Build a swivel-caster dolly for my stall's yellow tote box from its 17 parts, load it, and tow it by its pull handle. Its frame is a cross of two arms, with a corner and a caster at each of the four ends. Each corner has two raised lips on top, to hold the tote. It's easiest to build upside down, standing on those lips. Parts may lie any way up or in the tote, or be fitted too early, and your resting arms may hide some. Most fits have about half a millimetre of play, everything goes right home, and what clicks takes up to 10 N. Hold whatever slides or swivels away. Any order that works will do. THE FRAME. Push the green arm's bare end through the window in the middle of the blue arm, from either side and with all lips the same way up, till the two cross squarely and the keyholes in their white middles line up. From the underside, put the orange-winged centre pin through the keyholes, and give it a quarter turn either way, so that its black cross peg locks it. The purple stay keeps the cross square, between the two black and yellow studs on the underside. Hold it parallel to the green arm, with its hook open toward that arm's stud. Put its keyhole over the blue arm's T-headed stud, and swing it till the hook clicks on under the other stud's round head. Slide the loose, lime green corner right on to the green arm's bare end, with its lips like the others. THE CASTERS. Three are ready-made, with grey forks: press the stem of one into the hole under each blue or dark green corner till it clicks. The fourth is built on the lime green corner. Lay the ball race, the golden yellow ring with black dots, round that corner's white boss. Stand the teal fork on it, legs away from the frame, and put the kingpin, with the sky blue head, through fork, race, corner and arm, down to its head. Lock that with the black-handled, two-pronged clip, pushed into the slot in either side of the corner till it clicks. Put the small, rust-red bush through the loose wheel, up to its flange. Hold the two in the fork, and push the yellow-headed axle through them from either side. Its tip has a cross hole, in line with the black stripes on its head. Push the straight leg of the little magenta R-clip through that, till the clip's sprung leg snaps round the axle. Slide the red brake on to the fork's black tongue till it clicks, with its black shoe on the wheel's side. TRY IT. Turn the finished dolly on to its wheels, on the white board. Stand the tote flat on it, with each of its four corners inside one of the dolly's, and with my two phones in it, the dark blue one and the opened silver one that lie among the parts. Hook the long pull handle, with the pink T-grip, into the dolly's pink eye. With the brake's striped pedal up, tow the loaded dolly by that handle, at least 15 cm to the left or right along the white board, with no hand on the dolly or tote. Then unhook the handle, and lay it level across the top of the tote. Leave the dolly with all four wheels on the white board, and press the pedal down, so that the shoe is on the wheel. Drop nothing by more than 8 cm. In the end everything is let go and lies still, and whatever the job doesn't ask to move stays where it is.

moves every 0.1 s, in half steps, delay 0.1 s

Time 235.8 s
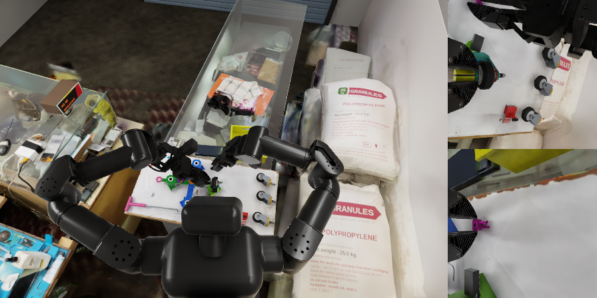C557 R494771401451587509481500402015e590702357 L490750371571569489506478403015e379694334

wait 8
R506480496494506500490
R508456492490512501490
R510454499486522507490
R514470497481528509490
R520484495479530509490
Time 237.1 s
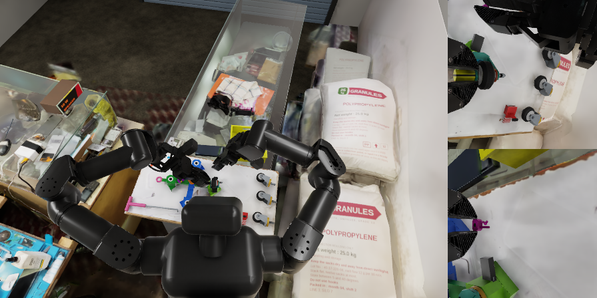C557 R496765399450586506467488406016e592701357 L490750371571569489506478403015e379694334

R518484493477530511490e521494489
R520486493477530509490e523488487
R524488499480530507490
R520488495479530509490
R520490493477530509490
